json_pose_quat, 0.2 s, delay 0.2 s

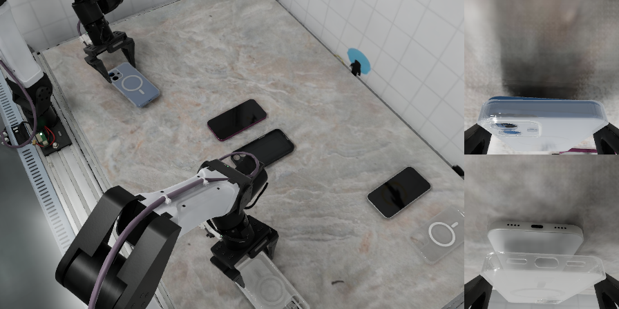R 233 -295 41, 9 -49 -87, 98 20 -1, 77. L 229 335 32, 9 -46 -88, 98 21 -1, 75. Camera 69 -465 832, 29 45 -85, 84 -54 0
{"right": {"position": [0.233, -0.295, 0.041], "rotation": [0.197, 0.610, 0.750, -0.165], "gripper": 0.077}, "left": {"position": [0.229, 0.335, 0.032], "rotation": [0.184, 0.608, 0.756, -0.157], "gripper": 0.075}}

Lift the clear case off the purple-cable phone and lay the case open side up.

{"right": {"position": [0.230, -0.296, 0.056], "rotation": [0.194, 0.608, 0.750, -0.173], "gripper": 0.071}, "left": {"position": [0.231, 0.332, 0.054], "rotation": [0.196, 0.606, 0.753, -0.164], "gripper": 0.070}}
